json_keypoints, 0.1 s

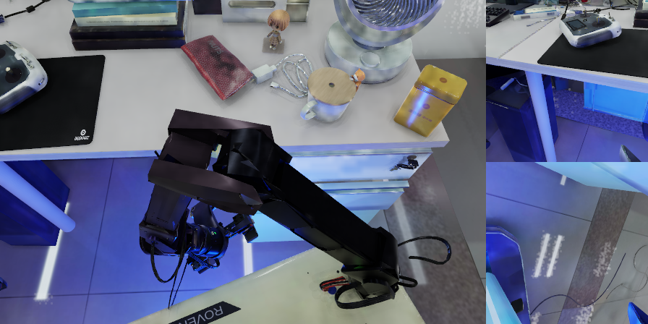R 174 -127 -129, 1 -56 -83, 2 -83 56, 87. L 235 301 108, 98 5 -21, 4 -100 -6, 87. Camera -38 -58 597, 48 -19 -86, -37 -93 0
{"right": {"points": [172.8, -59.8, -29.8, 172.5, -82.8, -159.2, 174.8, -171.5, -99.1]}, "left": {"points": [118.3, 295.1, 133.7, 237.4, 247.6, 104.8, 233.3, 354.6, 111.0]}}

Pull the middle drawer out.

{"right": {"points": [174.9, -68.1, -62.3, 185.1, -105.7, -187.7, 197.2, -185.2, -117.4]}, "left": {"points": [118.3, 295.1, 133.8, 237.4, 247.6, 104.9, 233.3, 354.6, 111.2]}}
